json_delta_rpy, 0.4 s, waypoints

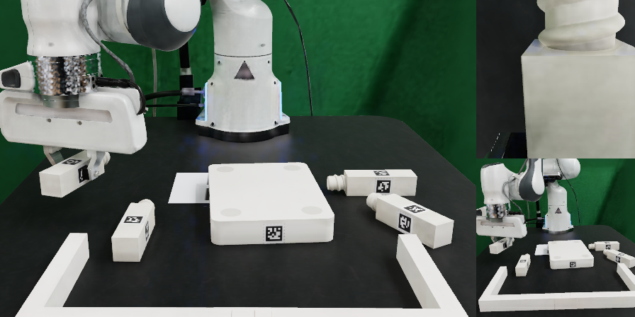R 371 -251 60, 0 1 -100, 39 92 1, 30. Camera 1109 -85 315, -95 6 -31, 7 100 0

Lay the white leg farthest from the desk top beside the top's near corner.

{"arm": {"position": {"x": -33.4, "y": 77.3, "z": -4.1}, "rotation": {"roll": -0.2, "pitch": 0.2, "yaw": -12.0}, "grip": 0.00}}
